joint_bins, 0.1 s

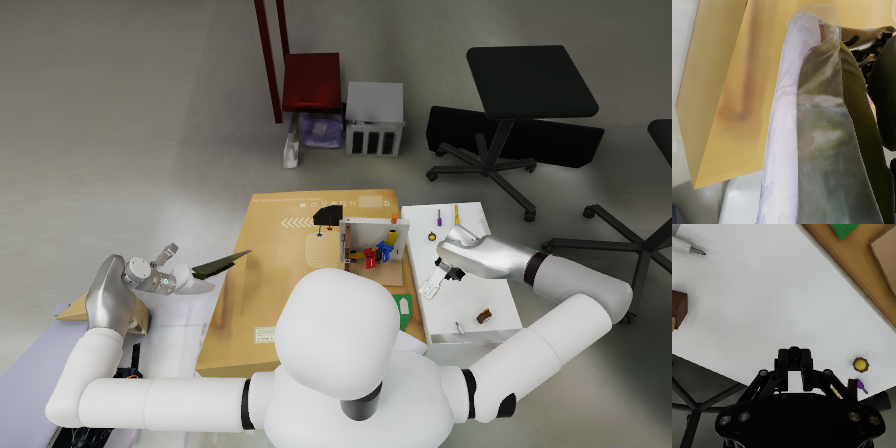R joints 112 59 -128 -106 -89 -66 4, 403 -309 135, 14 -9 -99, 70 71 3, 11. L joints -38 85 55 -82 -31 0 -66, 384 417 113, 19 -48 -86, 19 -84 51, 70. Camera -160 33 1250, 56 -1 -83, -4 -100 -1

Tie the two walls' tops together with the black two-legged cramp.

124 123 132 139 146 128 125 0 128 128 128 128 128 128 128 255
